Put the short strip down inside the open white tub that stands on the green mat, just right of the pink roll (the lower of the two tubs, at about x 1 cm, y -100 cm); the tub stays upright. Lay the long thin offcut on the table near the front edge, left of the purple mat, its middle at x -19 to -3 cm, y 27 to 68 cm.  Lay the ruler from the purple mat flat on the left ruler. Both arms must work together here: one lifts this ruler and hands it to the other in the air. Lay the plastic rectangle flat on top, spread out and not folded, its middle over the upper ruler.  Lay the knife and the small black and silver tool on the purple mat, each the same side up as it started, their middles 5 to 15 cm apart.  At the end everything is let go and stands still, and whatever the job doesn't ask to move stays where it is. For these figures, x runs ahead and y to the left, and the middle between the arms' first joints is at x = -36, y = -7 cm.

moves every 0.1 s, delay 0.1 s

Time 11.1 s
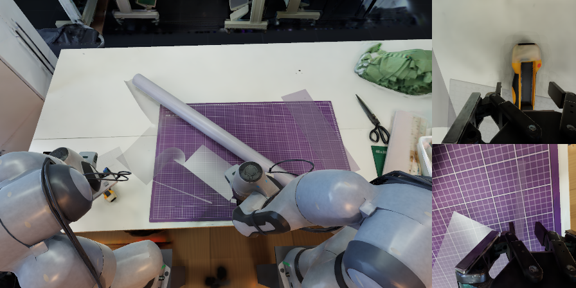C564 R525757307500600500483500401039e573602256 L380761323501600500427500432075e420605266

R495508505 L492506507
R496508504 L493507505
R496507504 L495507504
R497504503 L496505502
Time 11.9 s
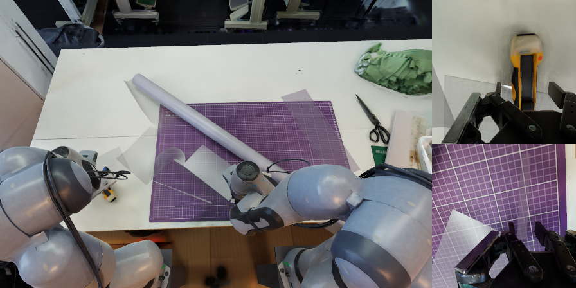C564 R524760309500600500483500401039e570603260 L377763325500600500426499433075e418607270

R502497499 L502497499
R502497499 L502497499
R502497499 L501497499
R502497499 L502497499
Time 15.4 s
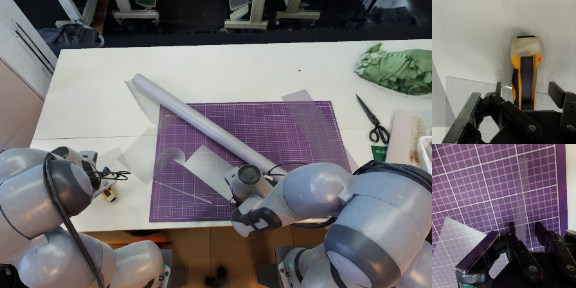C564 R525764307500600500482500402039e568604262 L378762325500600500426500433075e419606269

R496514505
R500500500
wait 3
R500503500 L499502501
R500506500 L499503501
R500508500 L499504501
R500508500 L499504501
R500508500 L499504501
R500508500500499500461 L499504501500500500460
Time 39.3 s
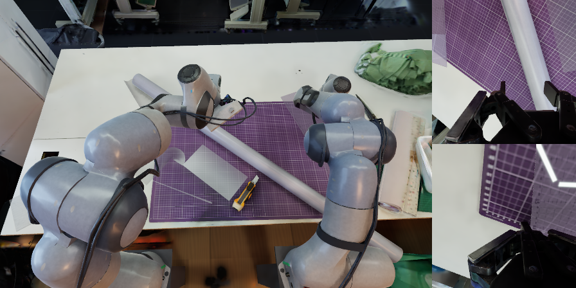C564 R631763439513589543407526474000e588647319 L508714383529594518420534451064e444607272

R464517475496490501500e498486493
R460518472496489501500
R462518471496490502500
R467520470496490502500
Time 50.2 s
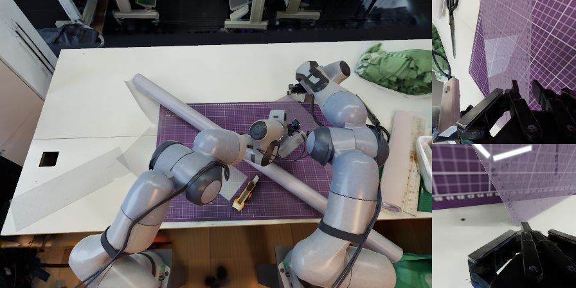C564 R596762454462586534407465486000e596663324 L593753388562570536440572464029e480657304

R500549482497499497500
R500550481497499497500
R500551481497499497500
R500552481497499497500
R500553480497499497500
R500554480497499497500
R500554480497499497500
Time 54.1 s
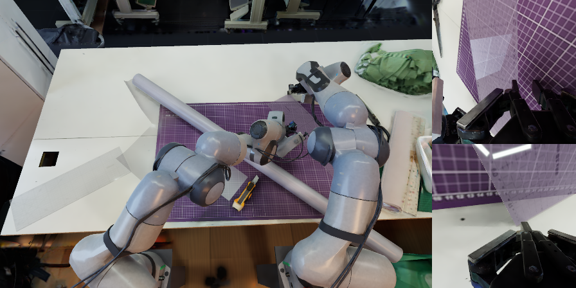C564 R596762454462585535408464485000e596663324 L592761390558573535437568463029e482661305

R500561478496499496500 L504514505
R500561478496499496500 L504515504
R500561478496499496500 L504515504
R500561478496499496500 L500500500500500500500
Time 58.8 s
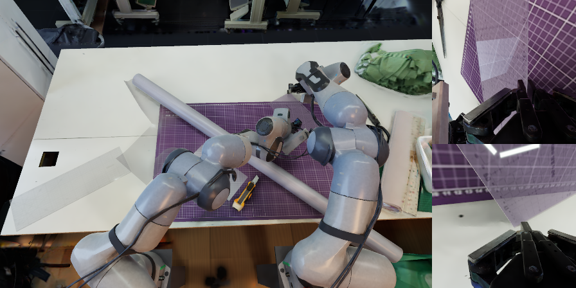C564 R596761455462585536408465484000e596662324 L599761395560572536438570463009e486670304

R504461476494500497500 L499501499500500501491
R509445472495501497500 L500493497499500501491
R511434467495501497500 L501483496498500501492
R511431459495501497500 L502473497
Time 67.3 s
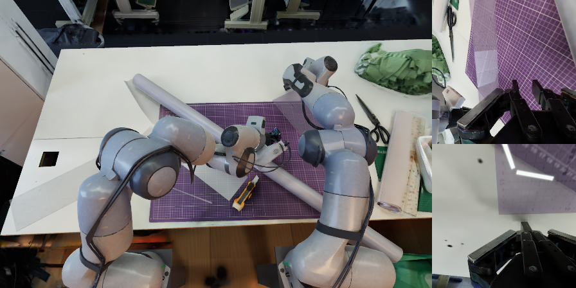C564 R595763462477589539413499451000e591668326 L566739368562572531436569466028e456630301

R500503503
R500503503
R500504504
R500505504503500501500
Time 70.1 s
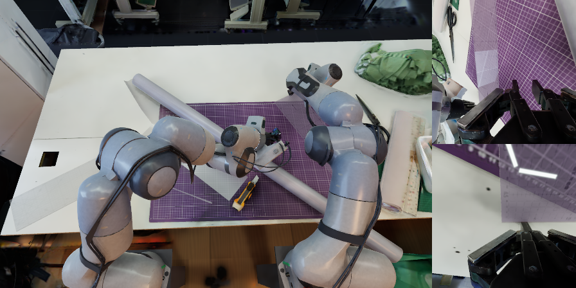C564 R600763455478588542412501452000e593659323 L566739368562572531436569466028e456630300

R507514479
R507515480499502501500
R506512483
R506511483
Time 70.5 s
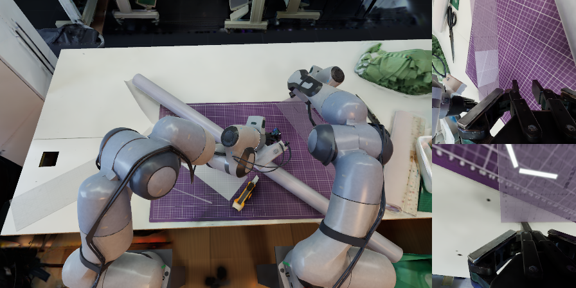C564 R602763452479588542412501453000e594656322 L566739368562572531436569466028e456630300

R507511482
R508511482
R508511482500502501500
R507511484
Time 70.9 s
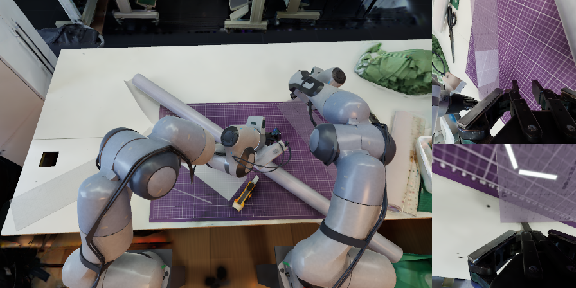C564 R603763450479589541412501453000e595654321 L566739368562572531436569466028e456630300

R505510487
R504510489
R503509491
R500500500500500500500
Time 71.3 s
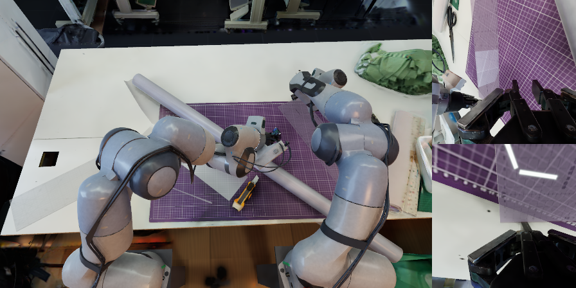C564 R603764448479589541411501454000e595652321 L566739368562572531436569466028e456630300

hold
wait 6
R499491502
R498481505
R503473506497505505500
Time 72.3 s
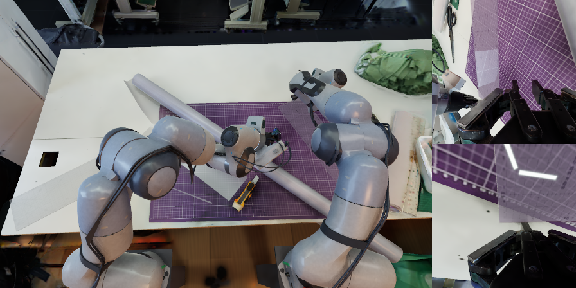C564 R603763448479589541412501453000e595652320 L566739368562572531436569466028e456630300

R508468507495511510500
R515467507491518516500
R521469507489523519500
R522476507489524520500 L513503506
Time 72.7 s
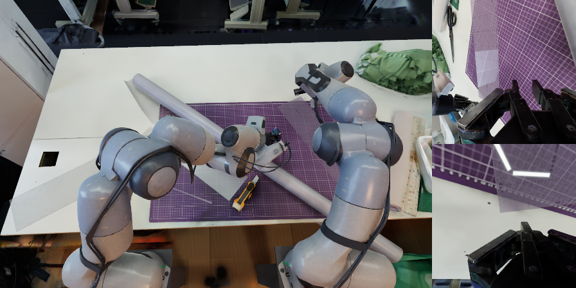C564 R605754448473589536408486464000e596650319 L566739368562572531436569466028e457630300

R521482508490523519500 L526506513
R515496509494517514500 L539508520
R510509511497511508500 L549509525
R505514512500507505500 L555512528501499498500
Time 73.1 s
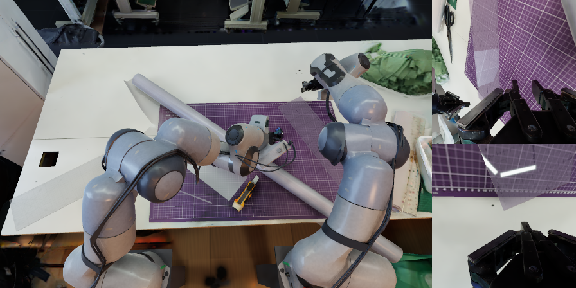C564 R610749447466588532406471481000e599650319 L572739370560574531434568467028e462632299

R501513512500505503500 L555517531500498497500
R501507512501504502500 L555521532500497497500
R501502513501504502500 L554522533499497497500
R501500512502504502500 L551523533499497498500
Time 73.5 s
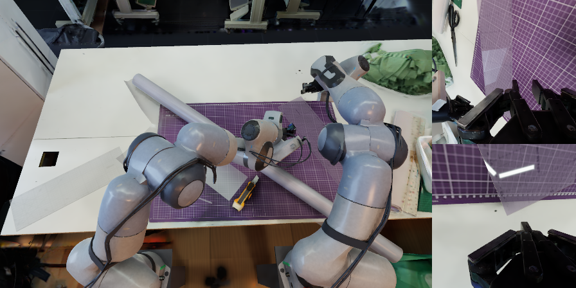C564 R610752447466588532406470482000e600653320 L586741376560573532434568468028e473639298

R501500511501504502500 L549522532500497498500
R501501510501503502500 L542525528500497498500
R501502507 L537528525500497497500
R501502505 L529532521499498497500
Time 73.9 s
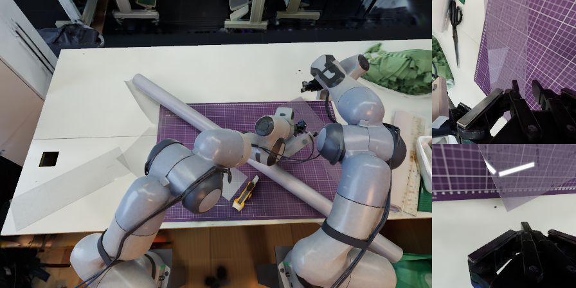C564 R610752449466588533406469485000e600654320 L597745381560573532434568468028e482648298

R502501502 L524535519499498498500
L516529517499498498500
R501498499 L511522514
R500498499 L508515511
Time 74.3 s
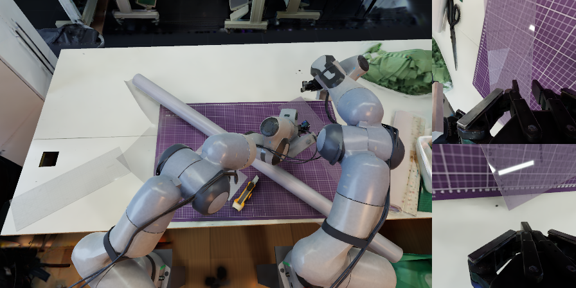C564 R611752450465587534406468485000e600656321 L602751384561573532435569467028e486656299

R499499498 L505511509
R498499498 L504510508
R499499498 L503511507
R499499498 L503511506
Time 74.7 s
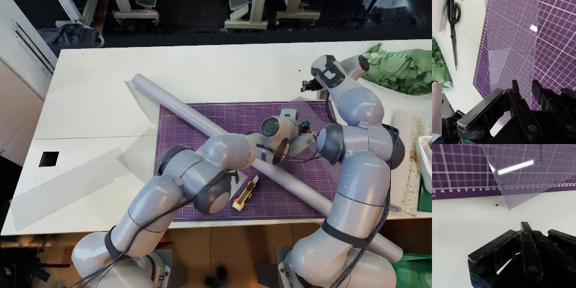C564 R611752451465587534406468485000e601656321 L602751385561573532436569467028e486659300

R500499498 L502509505
R500499498 L502505503
R500499498 L502500502
R500499498 L501497500
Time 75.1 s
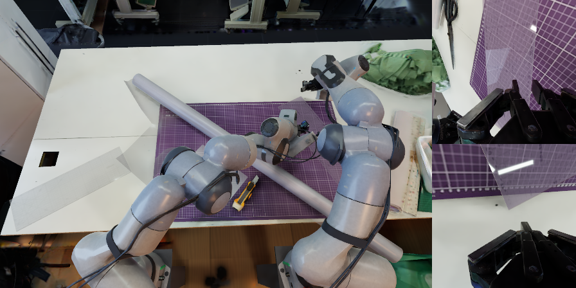C564 R611752451465587534406468485000e601656321 L603754386561572532437569465028e487661300

R500499498 L500496500
R500499498 L499497499
R500500498 L498499499
R500500498 L497499499
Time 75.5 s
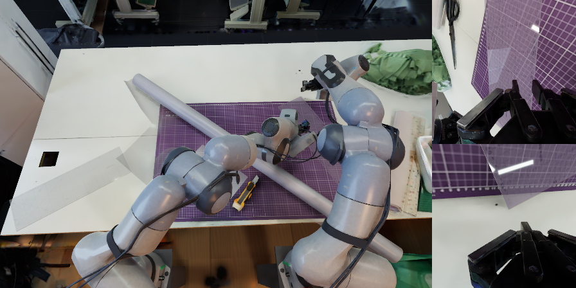C564 R611752451465587534406468485000e601656321 L604753386561572533437569466028e487662300

R500501497 L497499499
R500501497 L497499498
R500501497 L498499498
R500500498 L498499498
L498499498
L498499498
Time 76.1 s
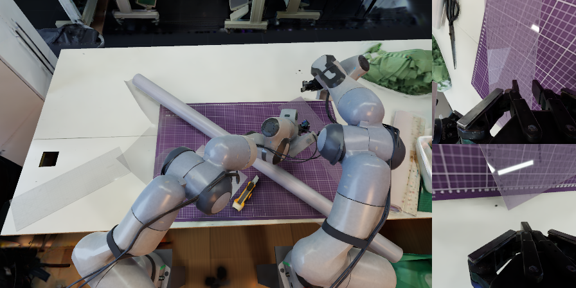C564 R611752450465587534406468485000e601655321 L603753386561572533437569466028e487662300

L498500498
L498500498
L498500499
hold
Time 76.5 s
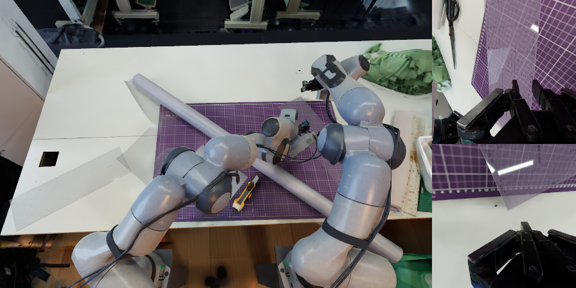C564 R611752450465587534406468485000e600655321 L603753386561572532436569466028e487661300

hold
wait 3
R500504500
R501507501
R501507501
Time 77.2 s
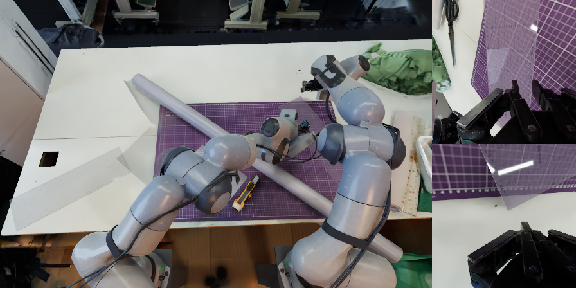C564 R610752450465587534406468485000e600655321 L603753386561572532436569466028e487661300

R501509502
R501511502
R501511503
R502513504
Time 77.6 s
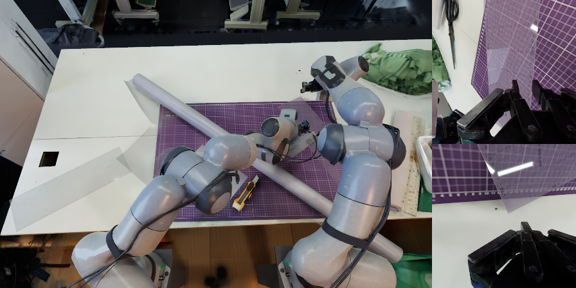C564 R610753449465588533407468485000e600655321 L603753386561572533436569466028e487661300

R502514505
R502513506
R502513506
R502513507
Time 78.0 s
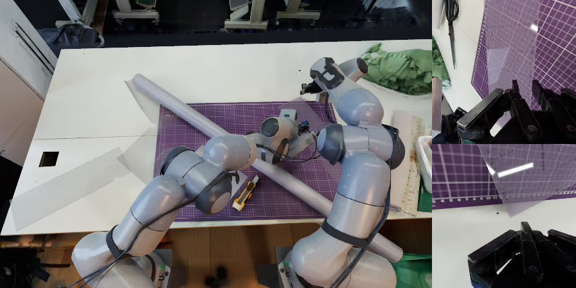C564 R610756448465588532406468485000e601656321 L603753386561572533436569466028e487661300

R501511507
R501512508
R501513508
R501511509
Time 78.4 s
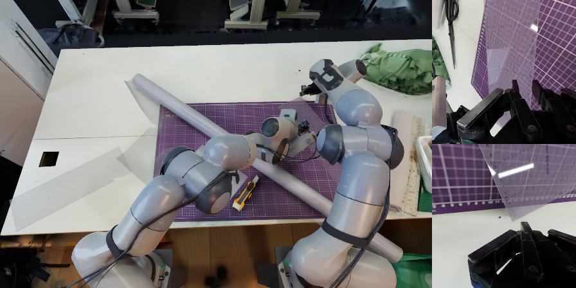C564 R611758448465588532406468485000e601657321 L603753386561572533436569466028e487661300

R501510509
R500509510
R500508510
R500508511
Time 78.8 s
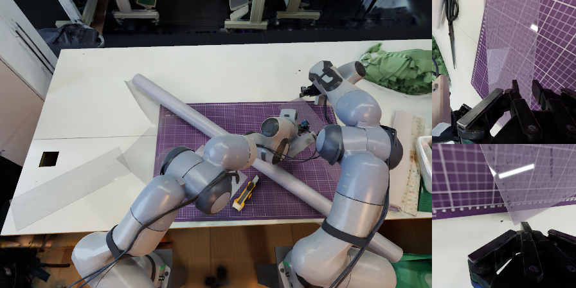C564 R611760447465588532406469485000e601658322 L603753386561572533436569466028e487661300

R500508511
R500509511503501501500
R500509511503501501500
R499509512503501501500
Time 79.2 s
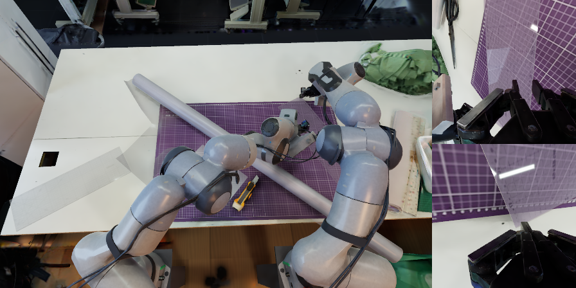C564 R611761447466588532406469485000e601658322 L603753386561572533436569466028e487661300

R499508512503501501500
R498509512503501501500
R498510512503501501500
R498511511503501501500
R498513511502501501500
R500500500500500500500
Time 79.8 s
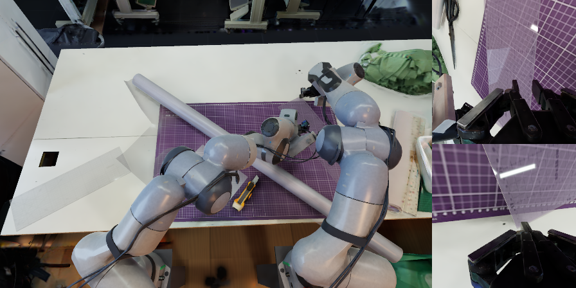C564 R611762447466588532406469485000e601658322 L603753386561572532436569466028e487661300

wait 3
R500497500
R500493500
R499493503
R499494505501501501500
R498497508
R498499508501501502500
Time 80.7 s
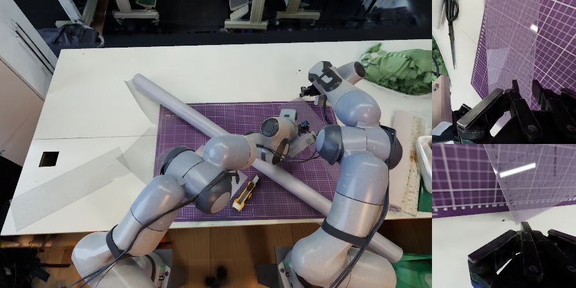C564 R611760448466588533406470484000e601658322 L603753386561572532436569466028e487661300

R498500508
R498499508
R498500508
R498500508
R498499508
R498500507
R498501506
R498503505
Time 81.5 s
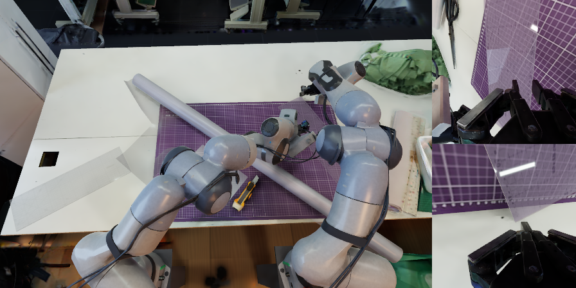C564 R611759449465588534406469484000e601659322 L603753386561572532436569466028e487661300

R499503503
R500502502
hold
R501498500
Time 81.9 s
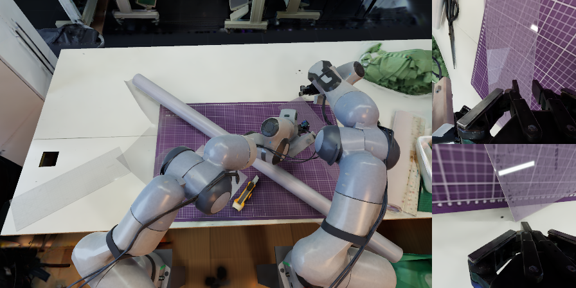C564 R611761450465587534406468485000e601660322 L603753386561572532436569466028e487661300

R501498499
R501498498
R501499498
R500499498
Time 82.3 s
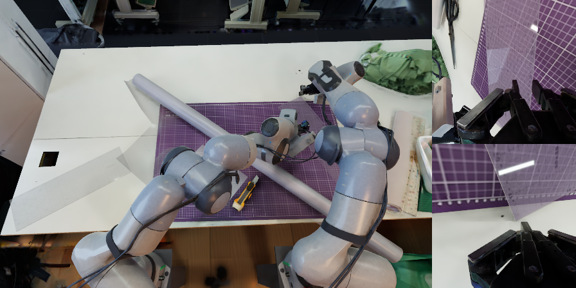C564 R611760450465587534406468485000e601661322 L603753386561572532436569466028e487661300

R500499498
R500499498
R500499498
R500499498
R500499498
R500499498
R500499498
R500499498
R500499498
R500501498
R500503498
R500504498
R500506498
R500507498
R500508498
R500508499
R500508500
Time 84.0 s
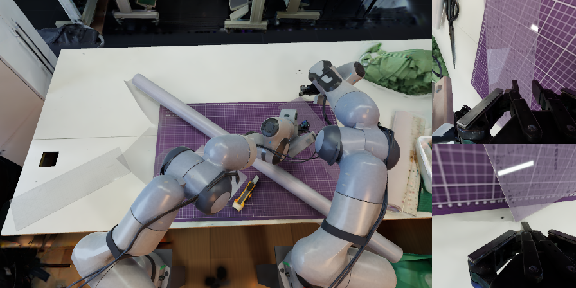C564 R611761450464587534407468485000e601660322 L603753386561572533436569466028e487661300

R501509500
R501510501
R501511501
R501511502
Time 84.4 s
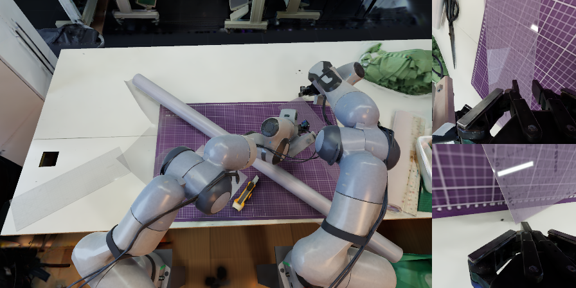C564 R610761449464587533407467485000e601660322 L603753386561572533436569466028e487661300

R501511502
R502512502
R502513502
R502515502
R502516502
R502517503
R500500500500500500500
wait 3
R500503499
R500508498
R499514496
R499519494
R499525493
R499530491
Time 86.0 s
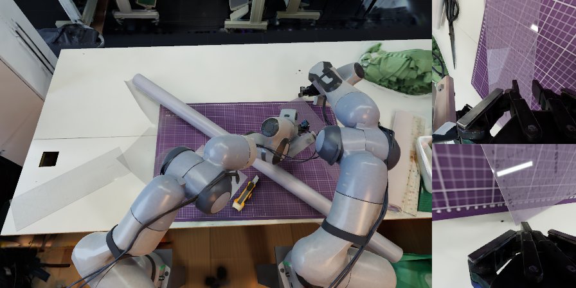C564 R610762449464587533407466486000e601661322 L603753386561572533436569466028e487661300

R499533491
R499536490
R498539489
R498542488
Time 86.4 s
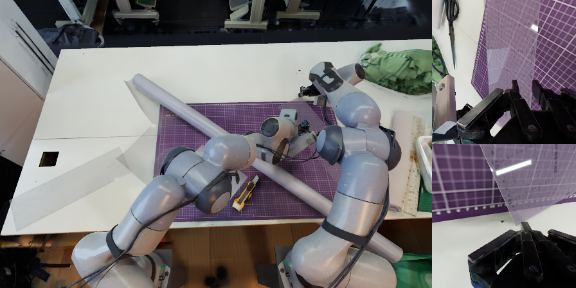C564 R610762449463586534407465486000e602660322 L603753386561572533436569466028e487661300

R498544487
R498547487
R498549486
R498552485499499498500
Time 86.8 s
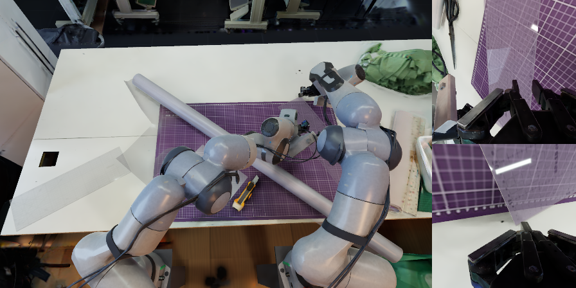C564 R610762449462586535407465486000e602660322 L603753386561572533436569466028e487661300

R498554485498499497500
R498555484498498497500
R498555484498498497500
R498557483498498497500
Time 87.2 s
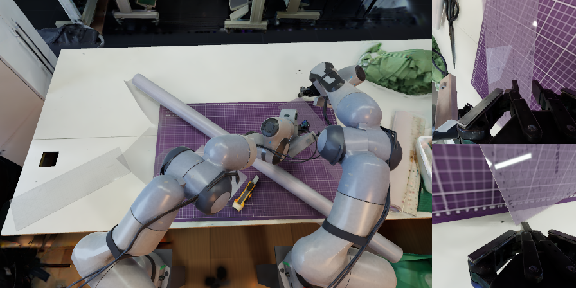C564 R610762449462585536407465486000e602660322 L603753386561572533436569466028e487661300

R498559483498498497500
R498560482497498497500
R498561482497498497500
R498563482497498496500
